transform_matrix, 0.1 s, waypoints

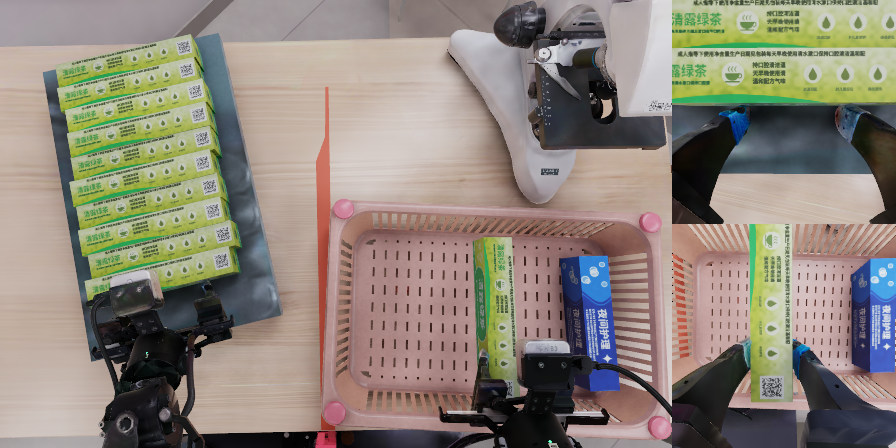R 203 -208 147, 54 -2 -84, -4 -100 0, 27. L 288 193 84, 59 13 -80, 21 -98 0, 79. Camera 292 -18 714, 13 -1 -99, -3 -100 0
right matrix: 0.841 -0.038 0.539 0.203 -0.033 -0.999 -0.019 -0.208 0.540 -0.002 -0.842 0.147; gripper: 0.027
left matrix: 0.779 0.207 0.592 0.288 0.163 -0.978 0.128 0.193 0.605 -0.004 -0.796 0.084; gripper: 0.079

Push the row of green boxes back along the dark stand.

right matrix: 0.841 -0.034 0.540 0.203 -0.026 -0.999 -0.023 -0.208 0.540 0.005 -0.841 0.147; gripper: 0.000
left matrix: 0.752 0.204 0.626 0.290 0.148 -0.979 0.140 0.197 0.642 -0.013 -0.767 0.094; gripper: 0.080
